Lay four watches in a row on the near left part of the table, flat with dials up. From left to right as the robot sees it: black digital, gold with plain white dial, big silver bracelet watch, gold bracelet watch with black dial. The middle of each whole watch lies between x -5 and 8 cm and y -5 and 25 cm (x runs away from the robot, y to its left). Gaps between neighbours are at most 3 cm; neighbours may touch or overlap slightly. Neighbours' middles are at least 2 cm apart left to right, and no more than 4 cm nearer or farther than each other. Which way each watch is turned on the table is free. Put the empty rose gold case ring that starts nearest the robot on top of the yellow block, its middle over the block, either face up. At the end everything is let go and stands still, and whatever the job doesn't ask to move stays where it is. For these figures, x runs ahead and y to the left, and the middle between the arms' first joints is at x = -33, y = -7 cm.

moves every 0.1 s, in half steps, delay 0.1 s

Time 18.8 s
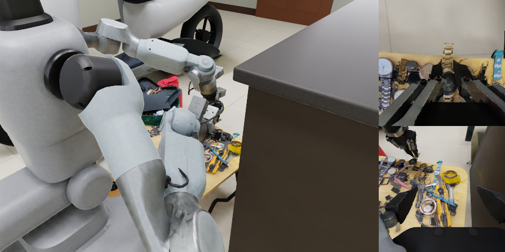C535 R528647456543558570584502446092e498608312 L531679520522595524573501432017e428580508

hold
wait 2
L472498487
L446498473
L460498471
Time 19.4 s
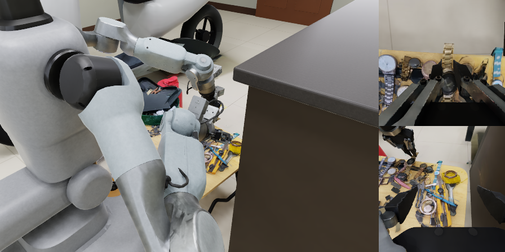C535 R528647456543558570584502446092e498608312 L528677520522594525574501432017e425580511

L462500463
L445500464
L433502460e444520524
L457502466e463522512
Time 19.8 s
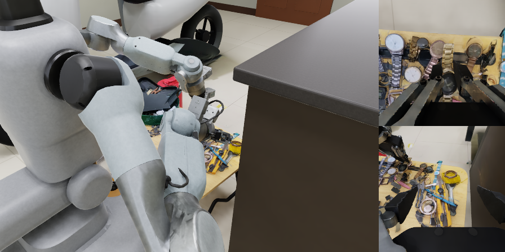C535 R528647456543558570584502446092e498608312 L518677514522594525574501432017e417580516

L462500463497500499490
L449496466
L435500459
L458500468
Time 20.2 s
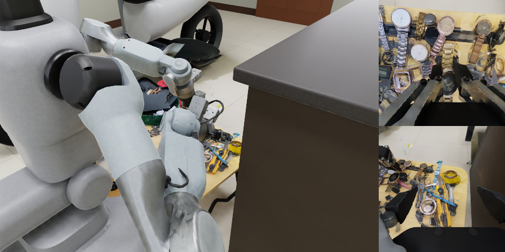C535 R528647456543558570584502446092e498608312 L507677508521594525574501433017e409582519

L458500468
L445498467
L433502460500500500490
L458502468
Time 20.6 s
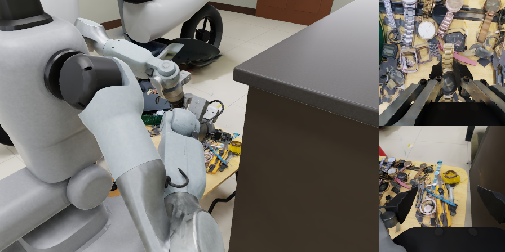C535 R528647456543558570584502446092e498608312 L497677502522594525574500433017e402583521

L456500469
L444498469e473488510
L433502460e470486510
L457498471
